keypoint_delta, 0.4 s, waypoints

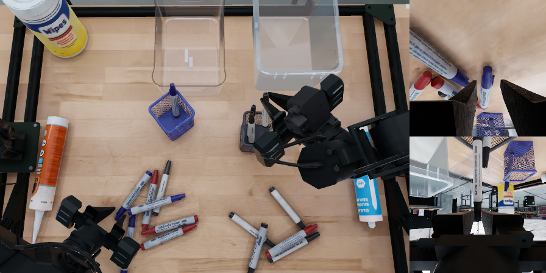R 118 555 192, -60 44 67, -75 0 -66, 13. L -198 747 -13, 31 83 46, -83 1 56, 27. Camera 773, 0 98 22, 100 0 0

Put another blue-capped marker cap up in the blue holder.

R498574500492501491511501509 L500508501521501484476501514
